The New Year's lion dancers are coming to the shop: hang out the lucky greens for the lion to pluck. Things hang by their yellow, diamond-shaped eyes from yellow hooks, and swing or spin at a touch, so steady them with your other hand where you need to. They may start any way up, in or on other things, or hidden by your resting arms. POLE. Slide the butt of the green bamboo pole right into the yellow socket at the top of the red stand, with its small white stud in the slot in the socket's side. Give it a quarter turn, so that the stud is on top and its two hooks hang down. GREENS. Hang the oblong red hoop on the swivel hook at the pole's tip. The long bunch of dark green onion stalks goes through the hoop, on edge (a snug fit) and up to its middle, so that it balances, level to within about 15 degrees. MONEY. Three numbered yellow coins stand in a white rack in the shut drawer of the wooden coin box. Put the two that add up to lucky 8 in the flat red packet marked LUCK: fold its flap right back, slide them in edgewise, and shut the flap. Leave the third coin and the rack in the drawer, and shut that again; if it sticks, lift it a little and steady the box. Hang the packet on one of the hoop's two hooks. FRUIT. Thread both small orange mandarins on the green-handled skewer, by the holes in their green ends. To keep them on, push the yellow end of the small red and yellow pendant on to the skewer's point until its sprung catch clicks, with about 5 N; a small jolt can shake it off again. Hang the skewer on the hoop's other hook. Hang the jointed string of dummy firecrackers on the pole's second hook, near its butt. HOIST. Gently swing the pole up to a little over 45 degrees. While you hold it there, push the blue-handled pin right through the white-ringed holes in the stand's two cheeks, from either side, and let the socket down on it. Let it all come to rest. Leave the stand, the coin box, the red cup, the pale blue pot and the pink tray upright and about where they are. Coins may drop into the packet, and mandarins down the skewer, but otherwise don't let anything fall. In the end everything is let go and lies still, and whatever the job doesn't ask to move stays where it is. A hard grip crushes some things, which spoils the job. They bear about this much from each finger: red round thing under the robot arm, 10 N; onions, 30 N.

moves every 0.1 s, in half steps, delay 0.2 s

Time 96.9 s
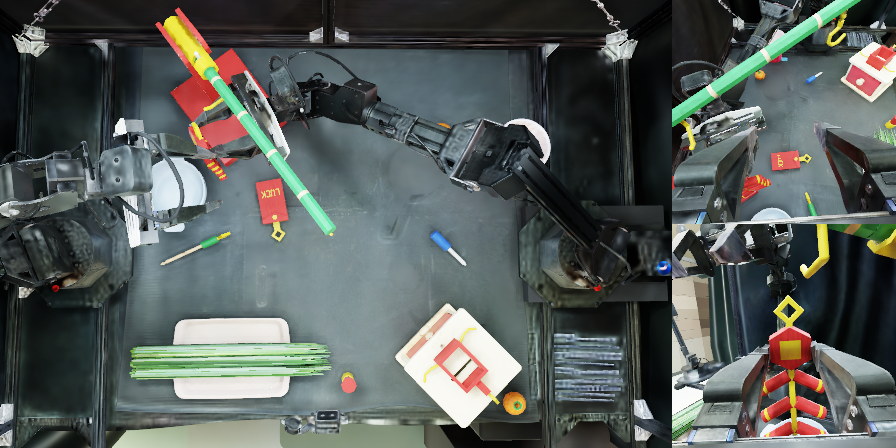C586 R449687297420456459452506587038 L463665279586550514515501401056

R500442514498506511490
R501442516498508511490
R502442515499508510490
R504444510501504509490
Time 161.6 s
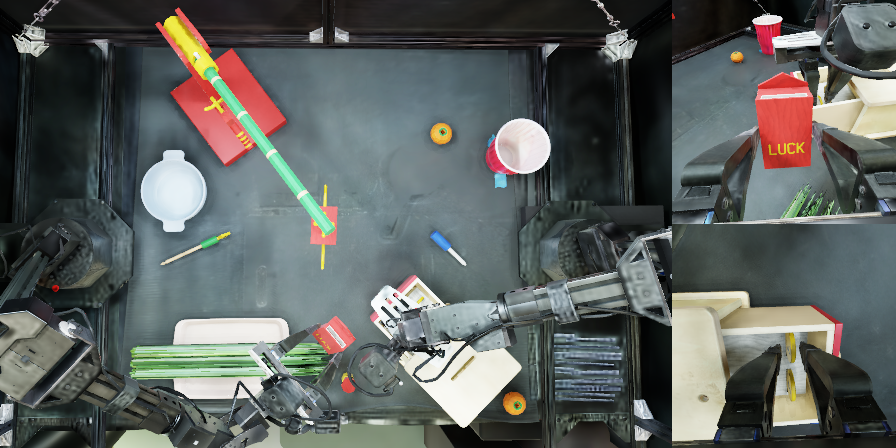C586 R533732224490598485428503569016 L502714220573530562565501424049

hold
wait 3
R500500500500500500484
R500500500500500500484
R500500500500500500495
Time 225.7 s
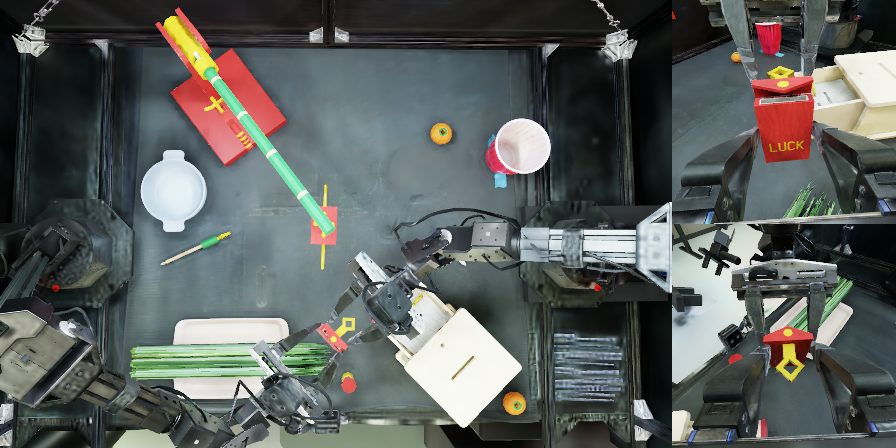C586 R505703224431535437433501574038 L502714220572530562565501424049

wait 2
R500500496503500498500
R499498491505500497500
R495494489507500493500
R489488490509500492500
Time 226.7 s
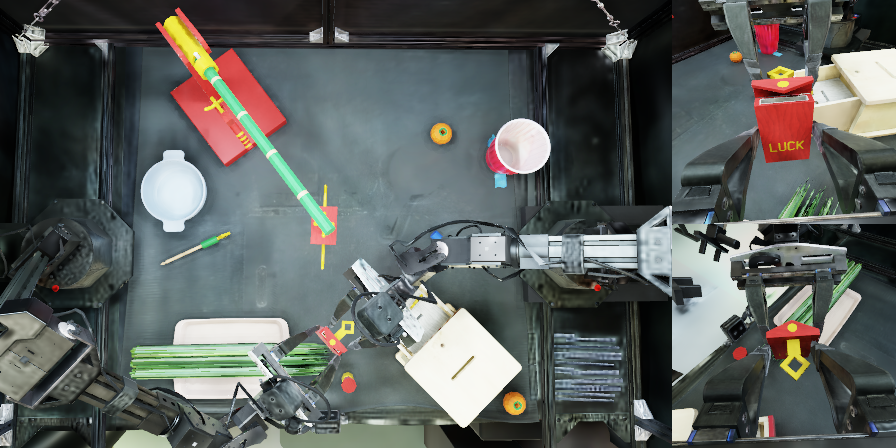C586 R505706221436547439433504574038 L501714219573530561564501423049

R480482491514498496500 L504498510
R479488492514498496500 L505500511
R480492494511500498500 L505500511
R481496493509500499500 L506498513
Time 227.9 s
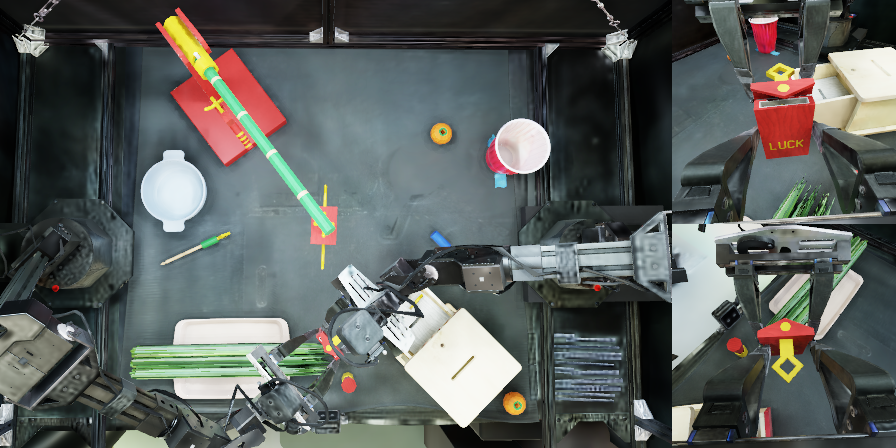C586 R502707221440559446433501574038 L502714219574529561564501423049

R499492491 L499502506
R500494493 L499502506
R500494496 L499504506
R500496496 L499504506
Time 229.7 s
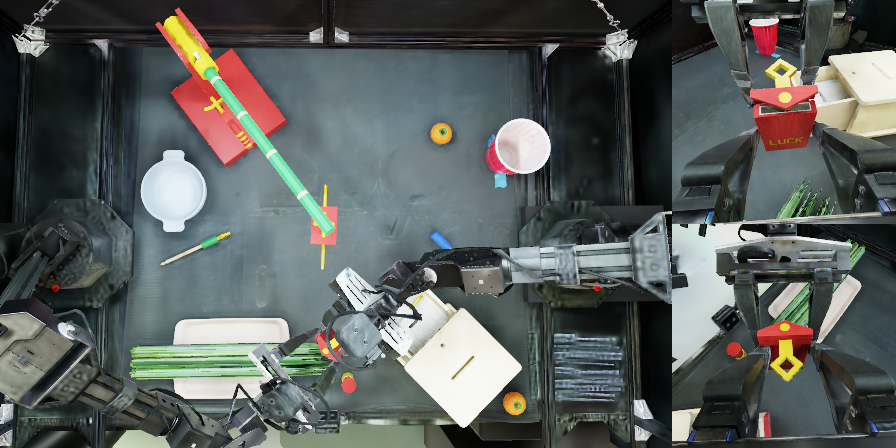C586 R501706220440558445433500574038 L502713219574529561564500423049

R539502535 L493506493
R540506536 L493506485
R528516539503502498471 L493502478
R522520531502502496471 L490506473
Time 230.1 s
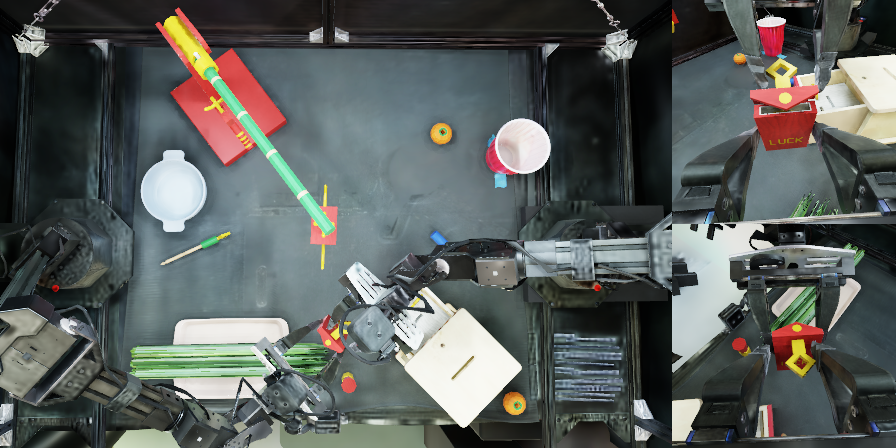C586 R505703223439556444432500574034 L504713223572529564566501425049

R520520520502500496482 L484508472
R520522516504500495487 L484508472
R520520513503500493487 L484508472
R520520513503500493487 L484508472
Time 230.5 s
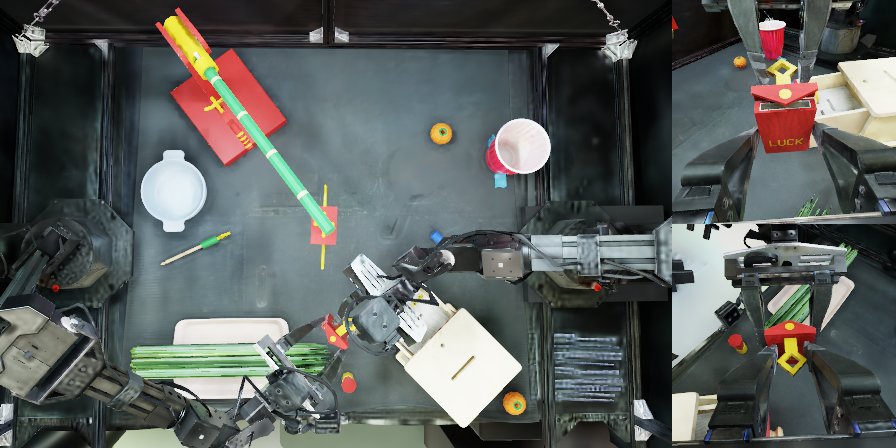C586 R506703225438556445433499574024 L504712223572528563566501425049

R516518511 L484508472
R512512504 L484508472
R510508501 L484508472
R506500498 L484508472
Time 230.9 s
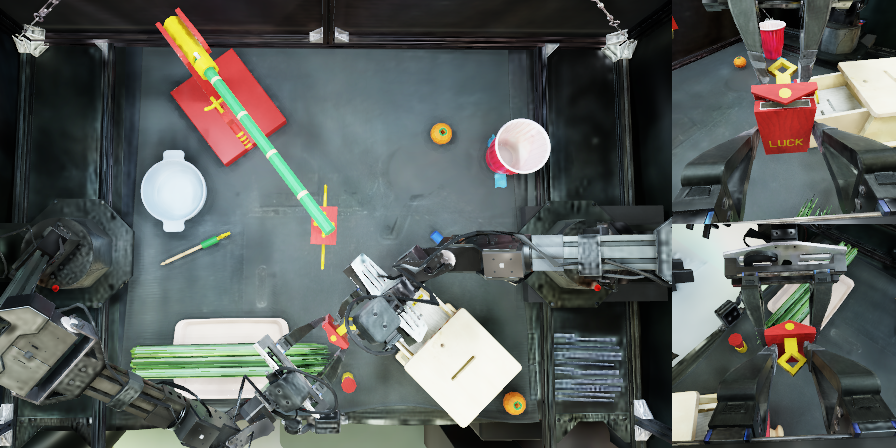C586 R506703225439557445433500574024 L504712223572528563566501425049

R503494498 L486508474
R502492496 L486508474
R498488494 L485510476
R496486490 L486512478
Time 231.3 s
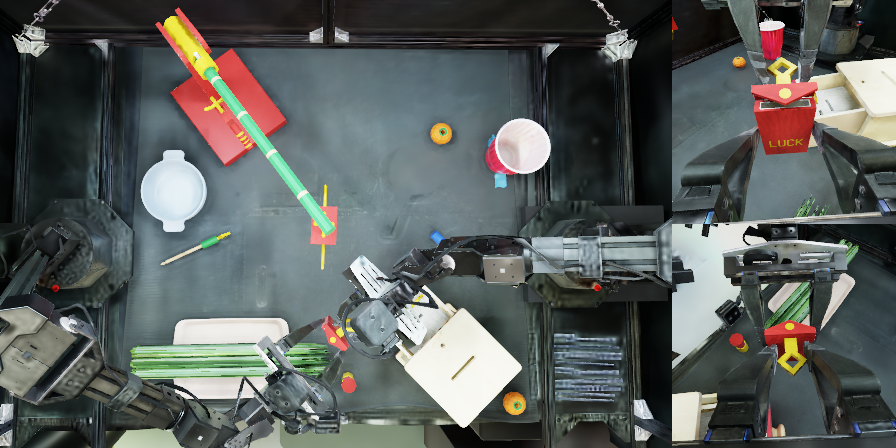C586 R506702224440558446434500575024 L504711222573528563565500424049

R492486491 L487516480
R491486489 L488518481
R492492495 L489520486
R496496500 L490520488
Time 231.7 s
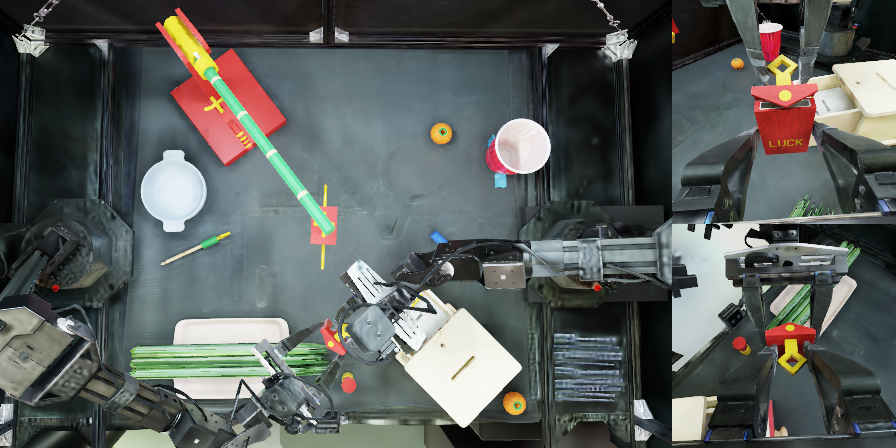C586 R505700222440559445433501574024 L503711221573528562565500424049

L490520488
L491518489
R499500506 L491518489
R499500506 L491518489
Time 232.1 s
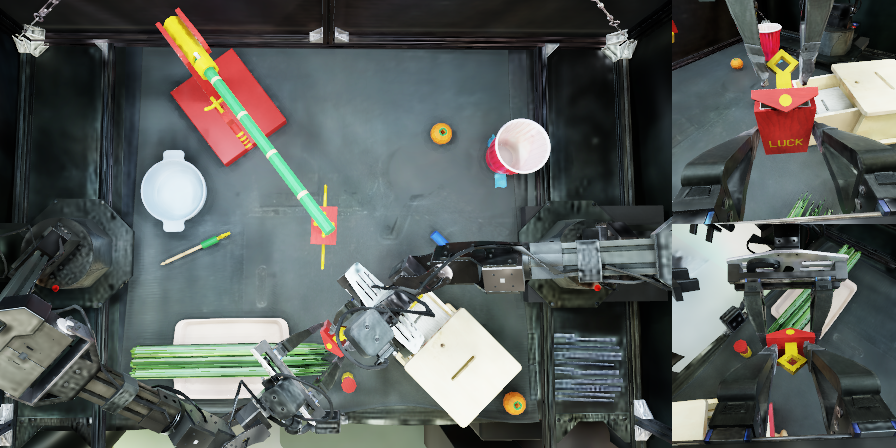C586 R504699222440559445433501574024 L503711221573528562565500424049

L491518489
L491518489
L491518489
L491518489
L491518489
L491518489
R499502503 L491518489
R496506500500500500507 L491518489
R493510497 L491518489
R492512491 L491518489
R491512489 L494516490
R491506487 L495510489
R491500489 L497504492
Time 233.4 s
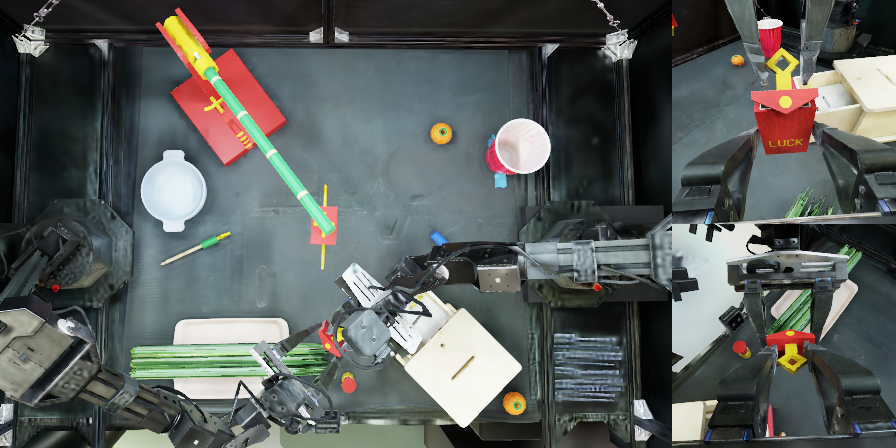C586 R503701221441559445433501574024 L502713220573529562565500424049

R489498490503500498500 L500502496
R489498490507502493500
R489498490511500491500
R489500490512500490500
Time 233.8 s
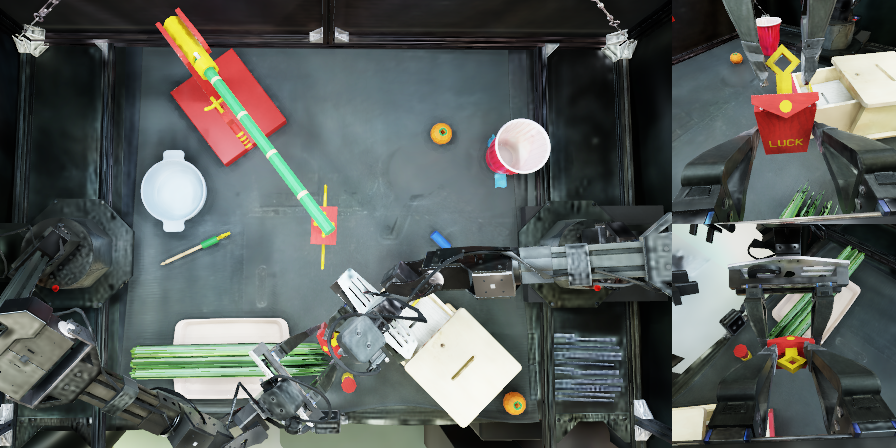C586 R502700219442560446433502574024 L502713220573529562565500424049

R487500491513498491500
R487502491513498491500
R489502490512498492500
R489504490512500492500
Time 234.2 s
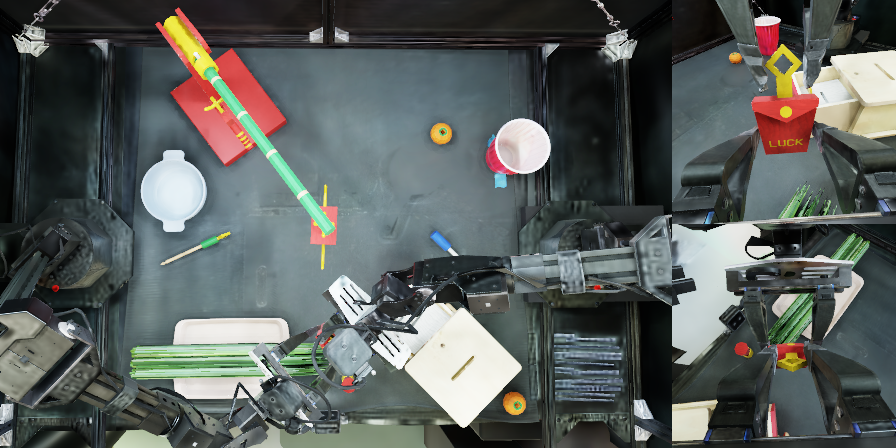C586 R500700217447568450433502574025 L502713219573529562564501423049

R486502490510500494500
R486502490507500496500
R488502493
R492502495 L502498503
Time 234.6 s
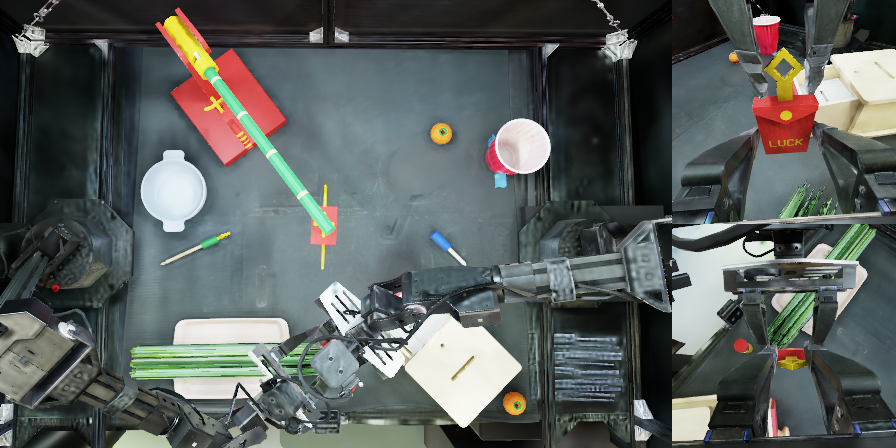C586 R499701216451574453433502574025 L502714219573530562564501423049

R493500497 L502496503
R496500498 L501496502
R496500498 L501496502
R496500500
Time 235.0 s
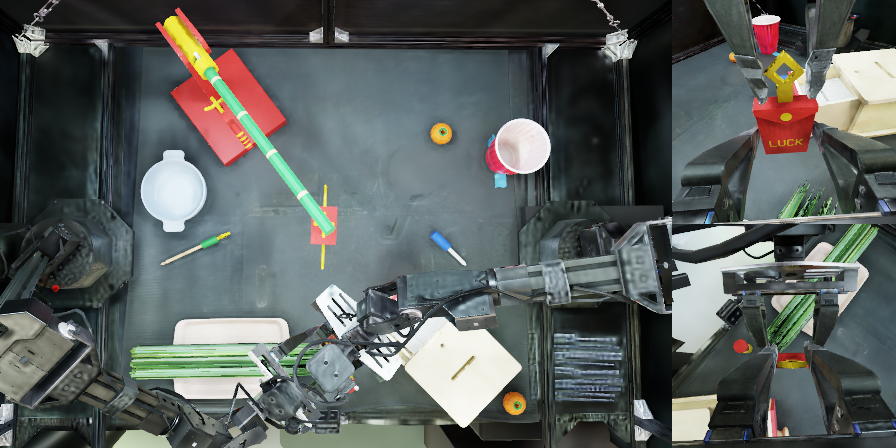C586 R498701216451574453433502574025 L502714219573530562564501423049

R496500498
R497500499
hold
hold
hold
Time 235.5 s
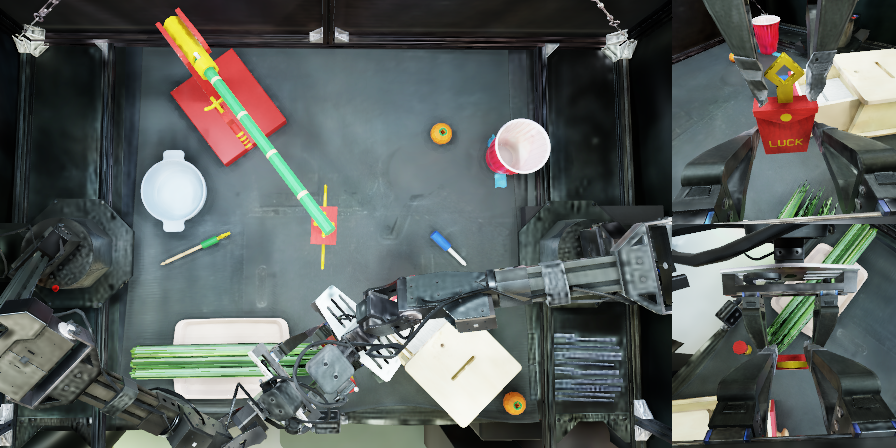C586 R498701215451574454433501574025 L502714219573530561564501423049

hold
hold
R499502503502500499514
R499502503502500499514
R502502503502500499509 L501498497
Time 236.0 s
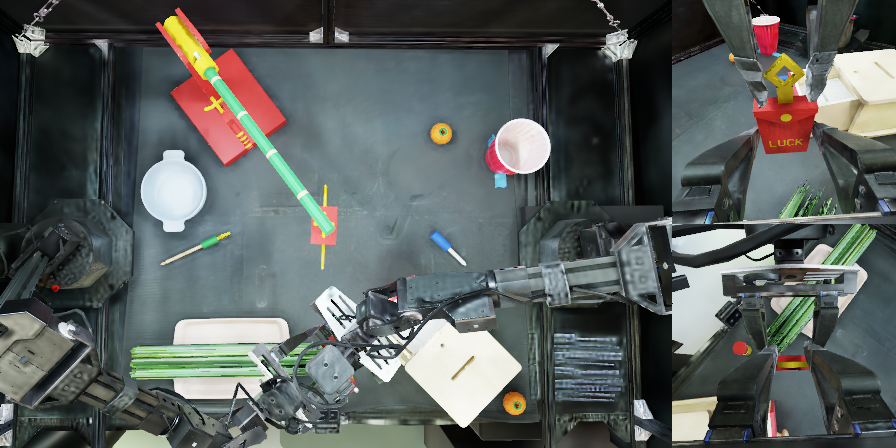C586 R498701215450573454433501574029 L502714220573530562565501424049

R500504512 L498496482
R500506514 L498496478
R499504513 L497496481
R499504510 L499496487
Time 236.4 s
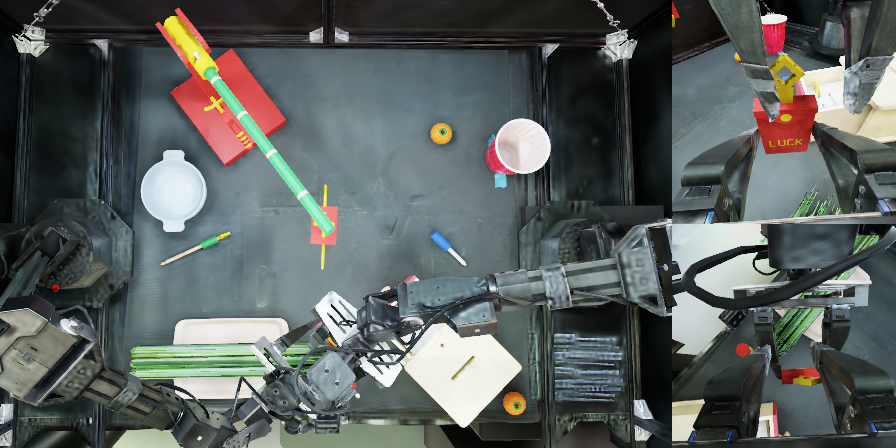C586 R498700214451574453432501573038 L502714222571530563566501425049

R500502507 L500498493
R500502504 L502498499
hold
hold
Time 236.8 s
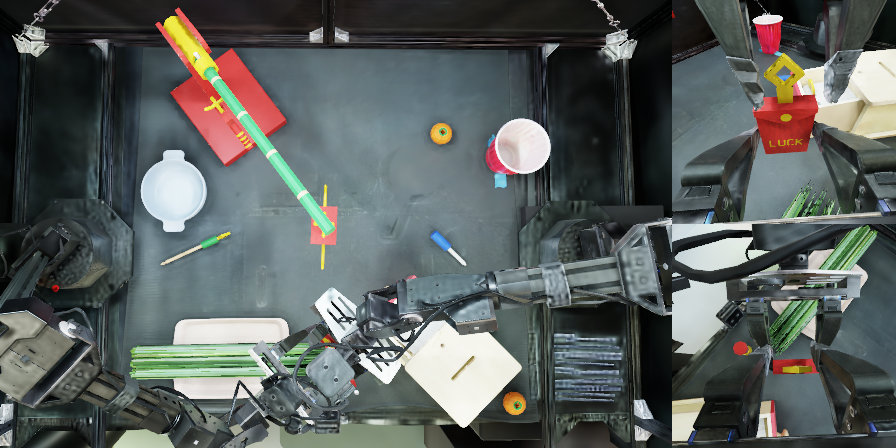C586 R498701215451574454432501574038 L502714220572530562565501424049

R513480513
R528460525
R546454542498496501495
R557462549497494502495
R549478540497494499500
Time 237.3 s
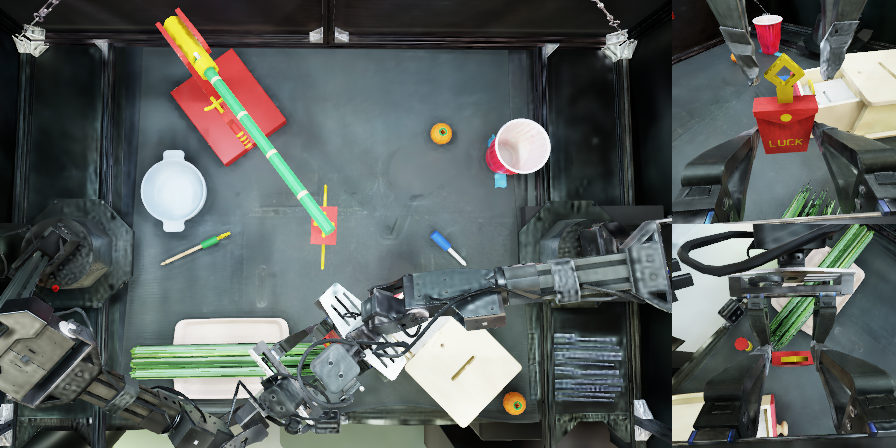C586 R503695220451574453432501573035 L502714220572530562565501424049

R553498538496490500500 L499488513496492500490
R561514539494484499500 L497480528494484502490
R568520547493484500500 L496472538490478504490
R549518533493490497500 L499474536492482503490
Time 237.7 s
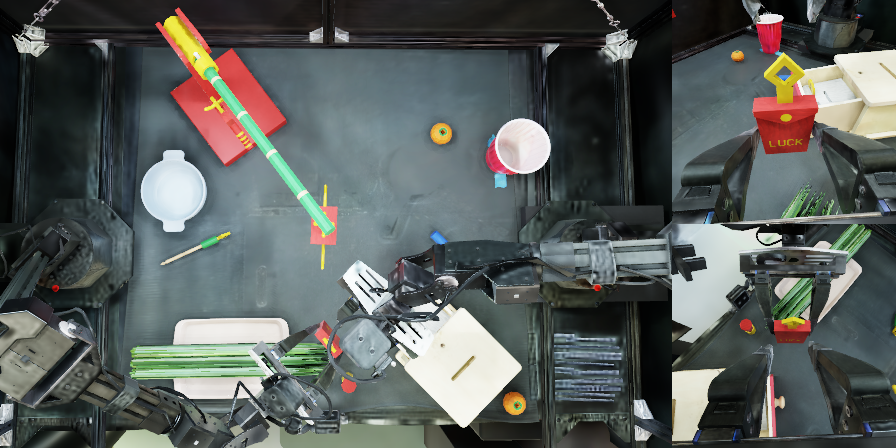C586 R512693228454572448426501567034 L501713221570532565568500427049

R550522530492488498500 L499476536492482503490
R558526534492482498500 L497476535490478504490
R565530546490480499500 L497472540490474504490
R549524533492486498500 L498478534492480503490
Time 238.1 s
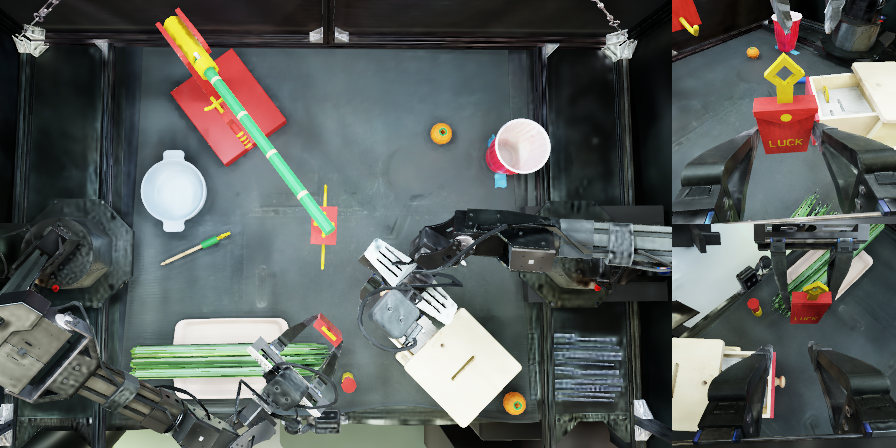C586 R519696233458570443421502561034 L501710226563536569575498434049

R549526528491484496500 L497484528492480503490
R556534528489476498500 L497484525490478504490
R562538541486474497500 L497484525489474505490
R561546544483470496500 L497490525488470508490
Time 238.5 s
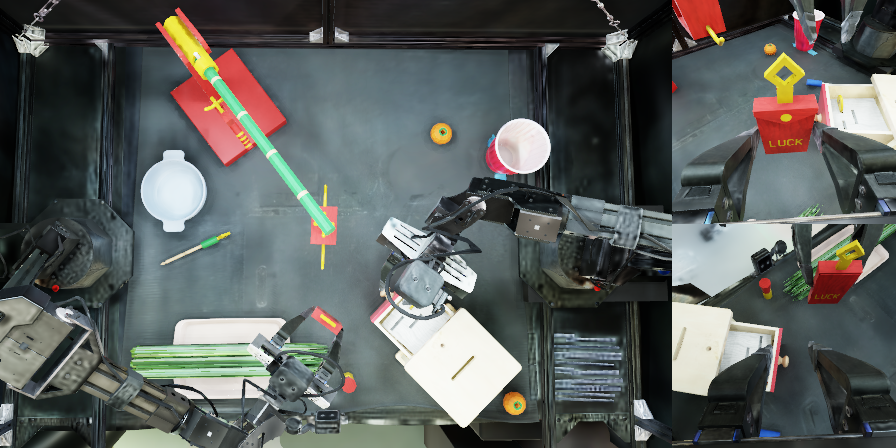C586 R528699241464567436414503551034 L500707229553540575582496443049

R559552540482466497500 L497496525488466508490
R546542527485472495500 L497502521490472506490
R539546525484470494500 L496504517489472509490
R537552524482464497500 L497506514488468510490
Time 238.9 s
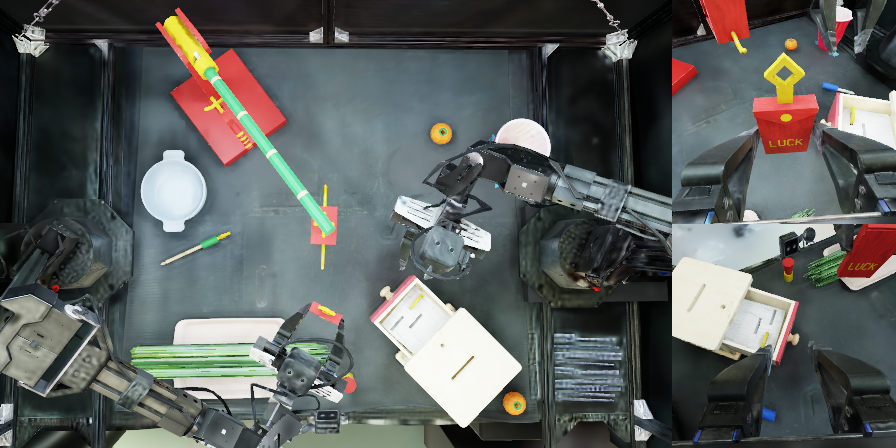C586 R537706250475562426407505536034 L499704232539547579591494459049

R527554523480458499500 L498510511485462510490
R517554523481458500500 L496512509485460510490
R502554511481456500500 L496516509485460510490
R493554504481456500500 L498518508483462511490
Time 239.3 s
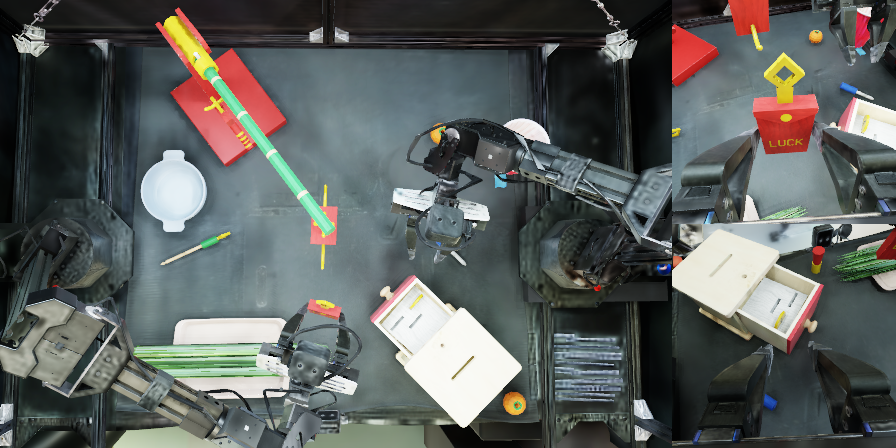C586 R541715254494555417401507512034 L499704233520555581598496479049

R480554494481456500500 L499522529489474509490
R470554483481454500500 L501522549494484506490
R459550474481456500500 L501516539498492504490
R458544472484462501500 L498512523
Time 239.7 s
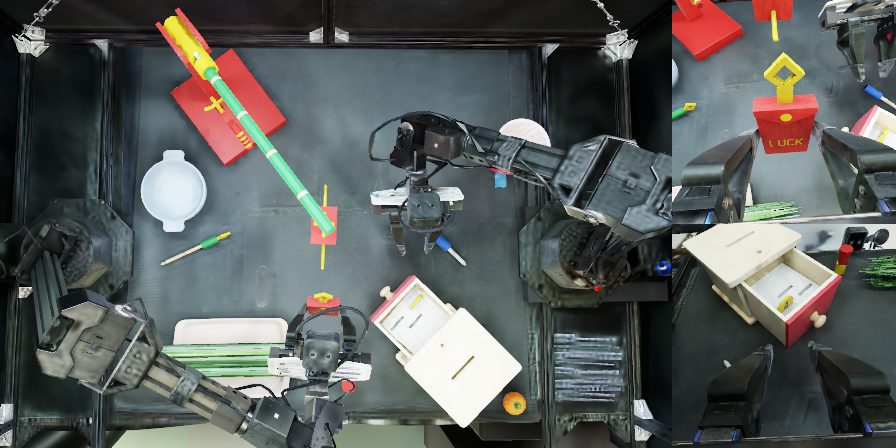C586 R537725255514547413401505486034 L499707236504562579600499496049

R464536473486468500500 L496506509
R478520481490478499500 L497504507
R484514482491484501500 L497504507
R482512483494486502500 L498504504
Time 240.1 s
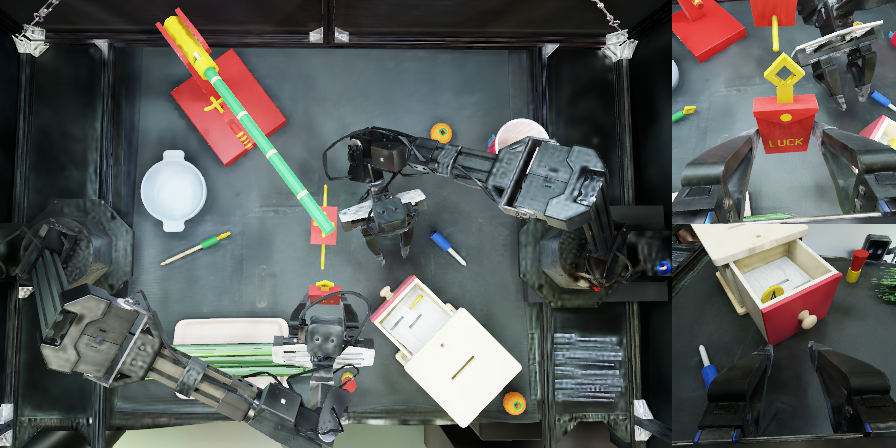C586 R529732252531540414405503468034 L499708238503562579600500497049

R482512483493486500500 L498502504
R486508483493486500500 L499500506
R490506485493488500500 L500500504
R491504487496490500500 L500498504
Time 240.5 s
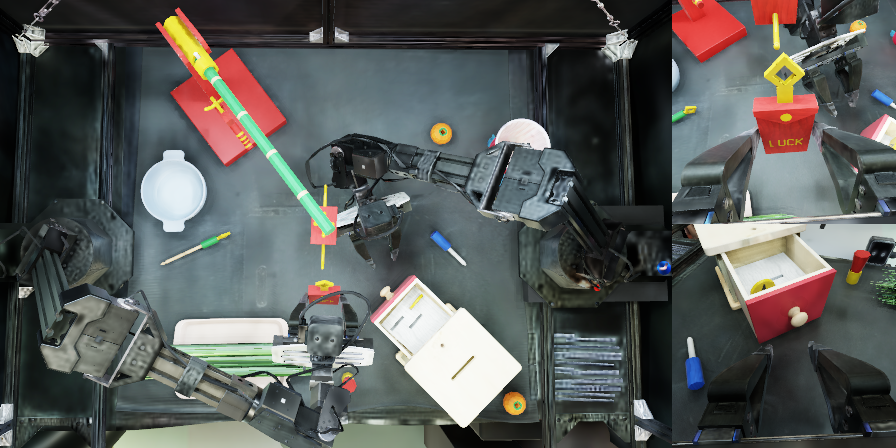C586 R526734251535539415407502462034 L498708239502562579600500497049

R491504487496490500500
R492504484496490500500
R493504485494492499500
R499500487494494499500
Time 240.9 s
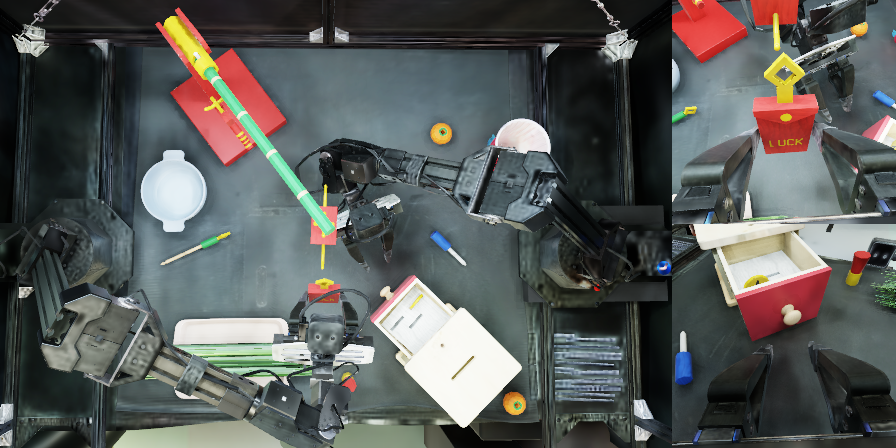C586 R524735250538538416409501459034 L498708239502562579600500497049

R502498492496496500500
R505496492
R505496492
R505496492
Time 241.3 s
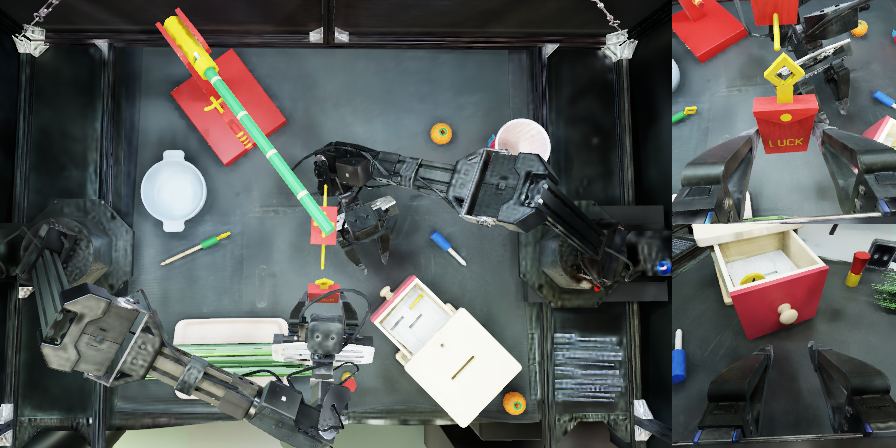C586 R523736249539537416409500458034 L498708239502562579600500497049

R505496492
R503496493
R504498495
R502498496
hold
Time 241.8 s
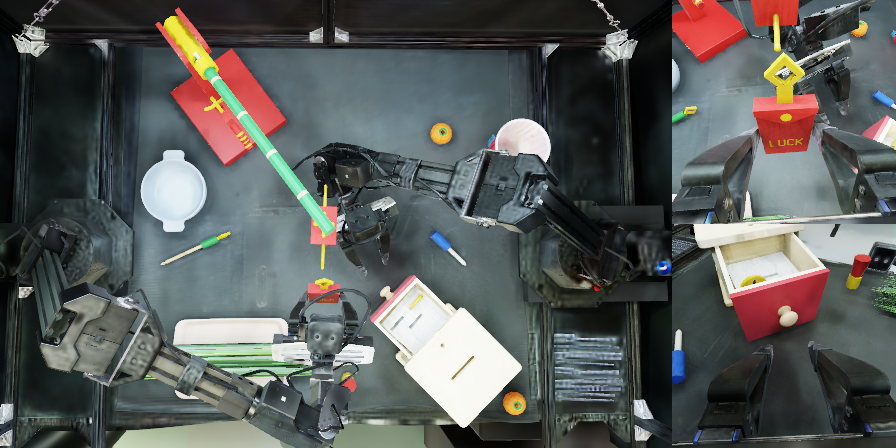C586 R523735248540536416410499457034 L498708239502562579600500497049

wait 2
R510506482501498497500 L499498506
R516512466 L498494511500502500490
R516510461 L499494513
R513506465501498502500 L499494513
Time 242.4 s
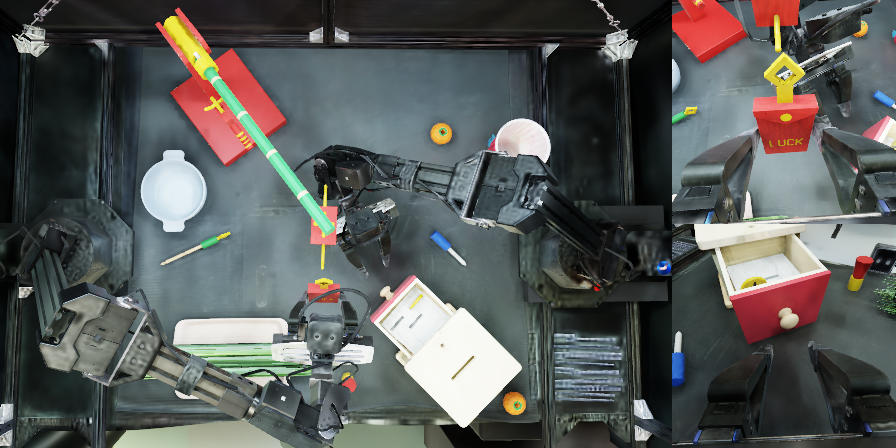C586 R525737246542535416410501456034 L498708240502562579600500497049

R512504474 L499494513
R510502479 L499494510500502500490
R507500481 L499496510
R505498485 L500498507
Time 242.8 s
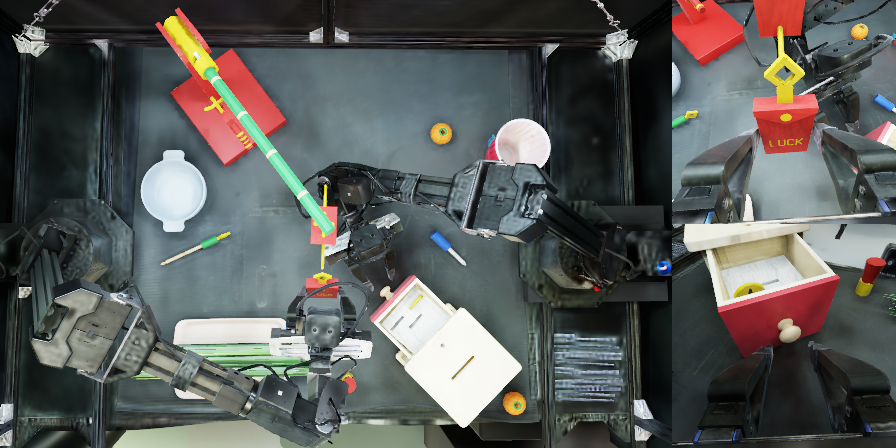C586 R527739240543535417411501455034 L498707242503562578600500497049

R506500487 L502498506
R507500486
R507500486
R507500488
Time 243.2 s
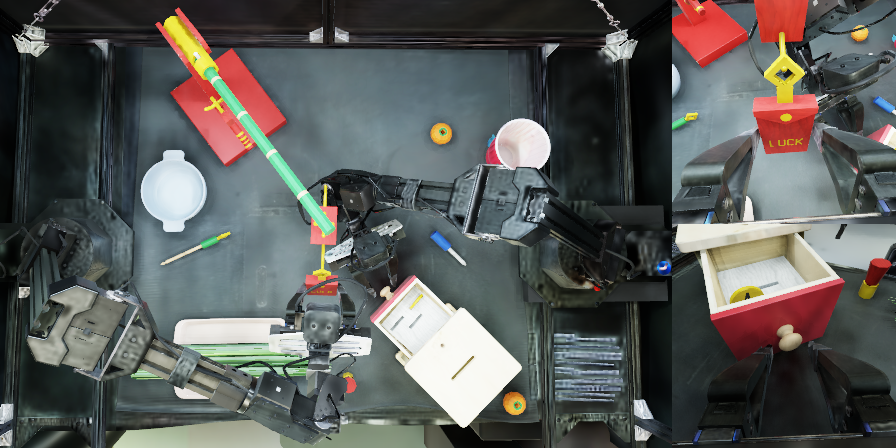C586 R528740238543535417411501455034 L498707243503562578600499497049

R503498493
R501494497
R501494497
R501494497
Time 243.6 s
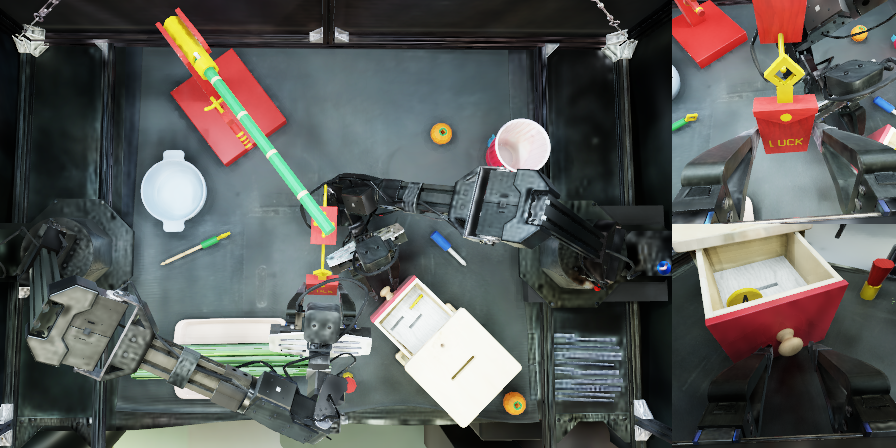C586 R529740237542536417411500455033 L498707243503562578600500496049

R501496497
hold
hold
hold
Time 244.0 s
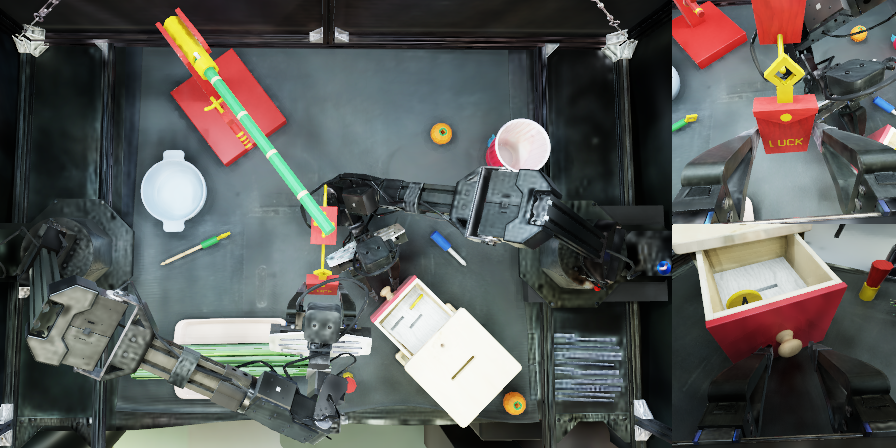C586 R529740236542536417411500455033 L498707243503562578600500496049

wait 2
R502500499499498498467 L498502504
R502500499499498498467 L499504506
R500500500499500498479 L500506507
R500500500499500498479 L501508509
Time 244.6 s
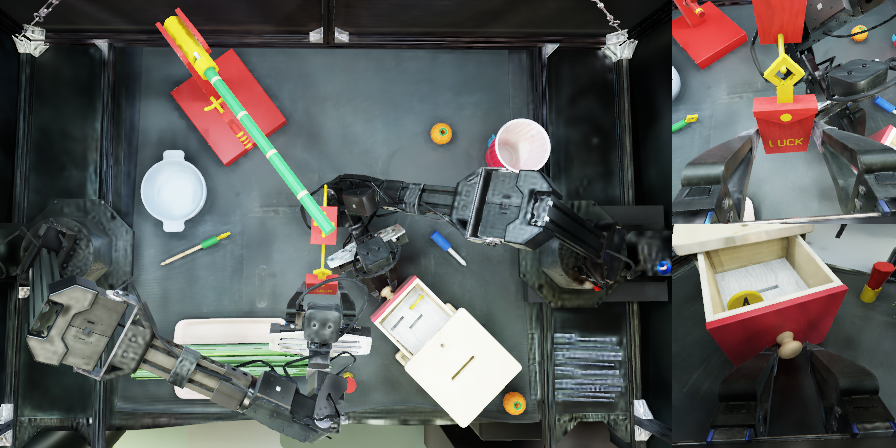C586 R529740236542536417411500455023 L498707243503562578600500496049

R500500500499500498479 L500508512501500497490
L500508514503500498490
L502506511
L501506509
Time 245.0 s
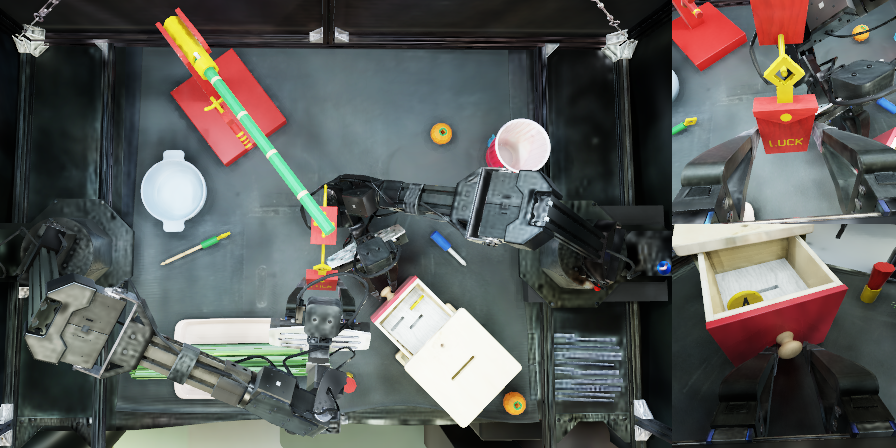C586 R529739236543536417411500454023 L497709245503561579600501495049

R498502504 L500508512503500498490
R498502504 L502508511
R498502504 L502504506
R498502504
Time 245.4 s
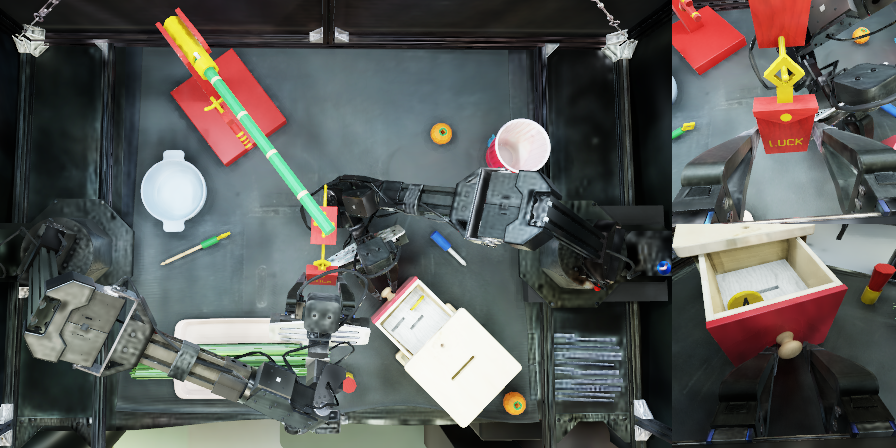C586 R529739236543535417411500454023 L498710247504560580600501495049

hold
hold
R511496491
R523490480502502503490
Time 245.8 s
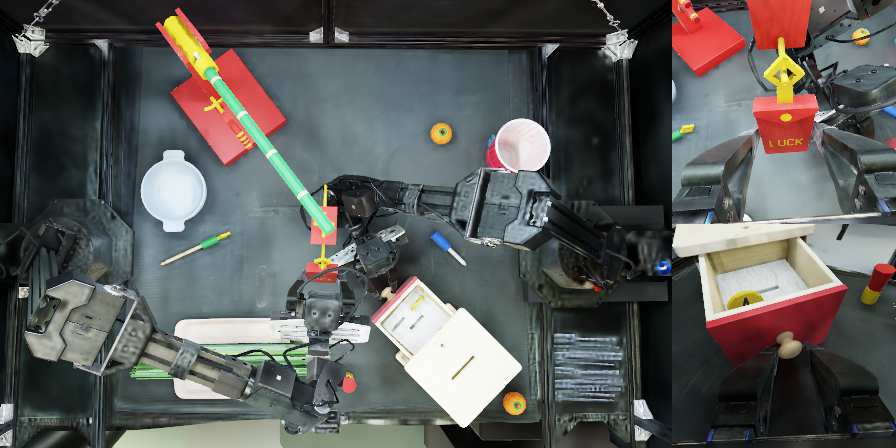C586 R529739236543535417411500454023 L498710247504560580600501495049

R534488471
R542486461
R544488458 L499502506507498500490
R543490456 L499502510513498499490
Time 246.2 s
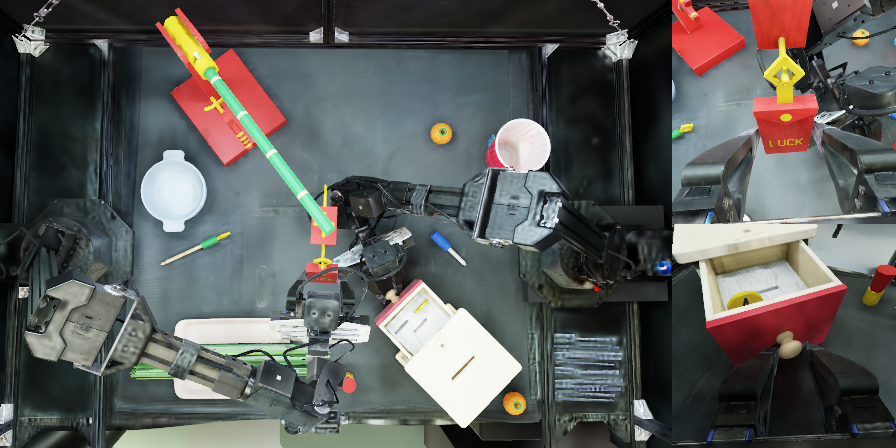C586 R533739233540536416410500457023 L498710247504560580600500495049

R542494459 L500506514519498500490
R542494459 L500512514520500501490
R541498460 L500514514521500503490
R535496461 L499516510519500504490
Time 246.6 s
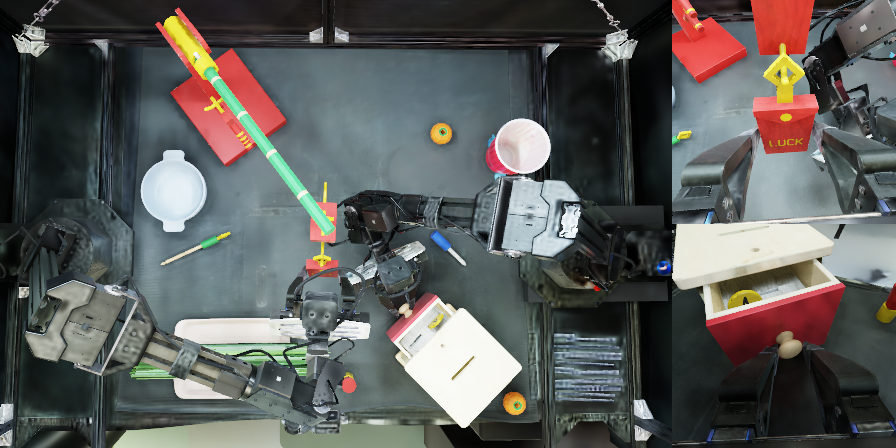C586 R539738227541536416410501456022 L498708250504553585600497496049

R528498470 L499514506515500505490
R524498475 L499516506514500503490
R522496479 L500516504514500503490
R522496479 L499516503514500503490
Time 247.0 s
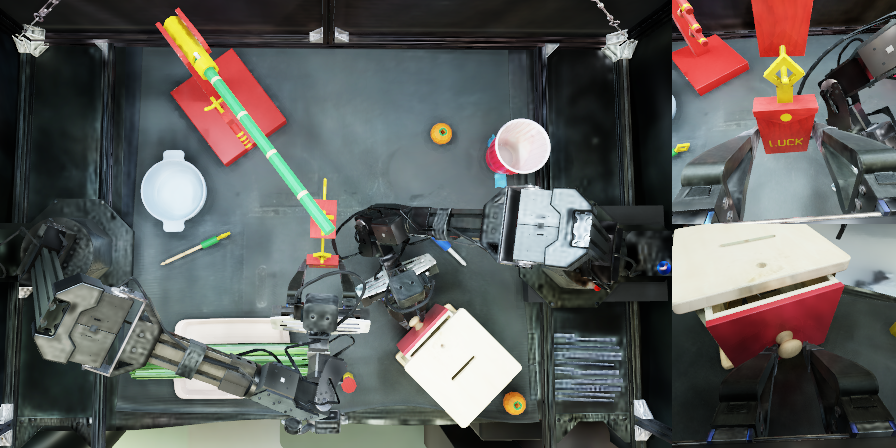C586 R543738222541536416410501456022 L498709253504545589600498497049

R518498484 L498518501510500505490
R518498484 L497518499510502505490
R520498483 L500518500512502504490
R523498480 L500518500512502504490
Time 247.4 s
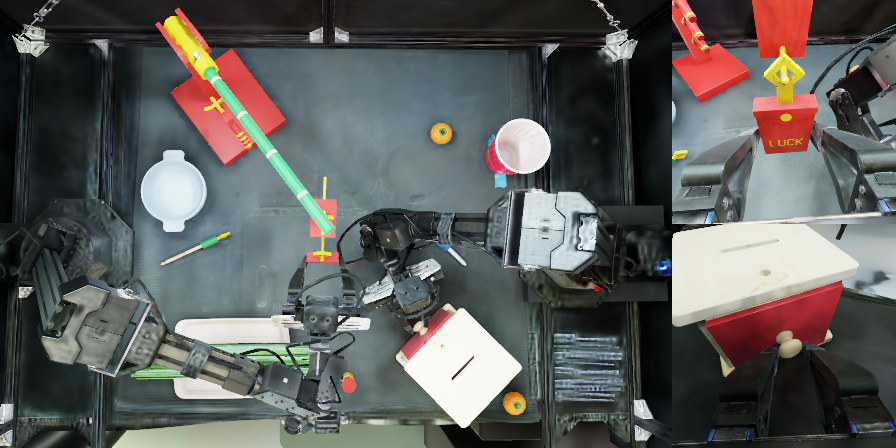C586 R544738220541536416410501457022 L498709254503540591600498497049

R521498482 L499518498509500504490
R517498486 L498516497508500505490
R514498489 L498516494505500504490
R512498492 L498514494502502503515
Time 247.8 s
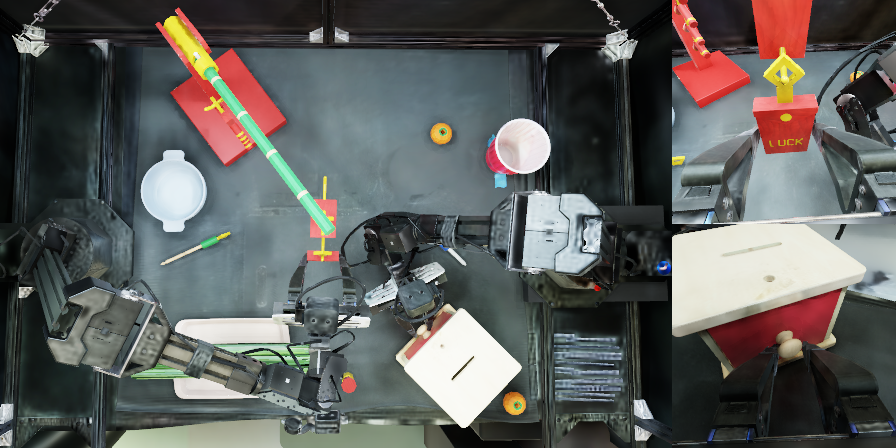C586 R546738219541536416410500457022 L498710255503536593600498497049

R512498492 L498512494502502503515
R510498494 L500512493502502503512
R510498494 L500512493
R508498495 L500508496
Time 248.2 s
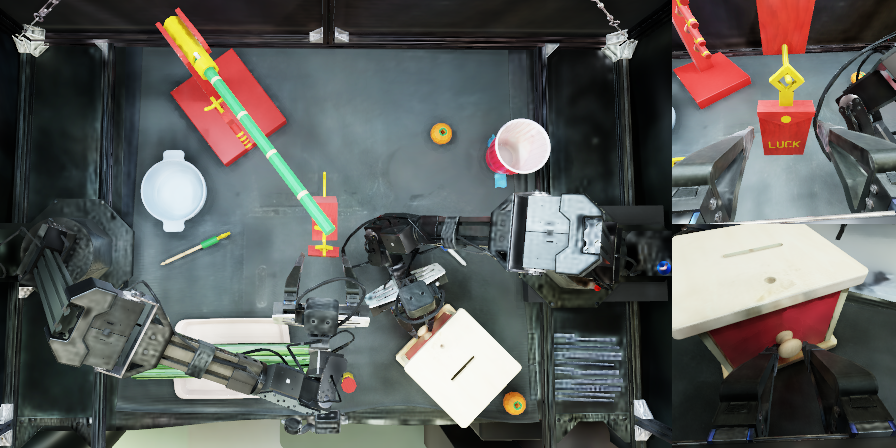C586 R546738218541536416410500456022 L498711255503535594600499497062

R507498496
R506498498
hold
R504500500
